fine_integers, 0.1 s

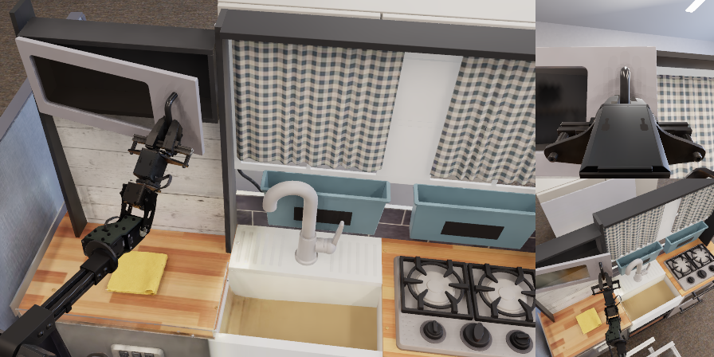R 299 -68 410, 85 -19 50, -22 -98 0, 10. Camera -368 -301 988, 70 8 -71, 12 -99 0
29909,-6837,41011,14727,-1596,25545,983

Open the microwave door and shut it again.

26542,-5342,41122,14413,-1851,25235,0
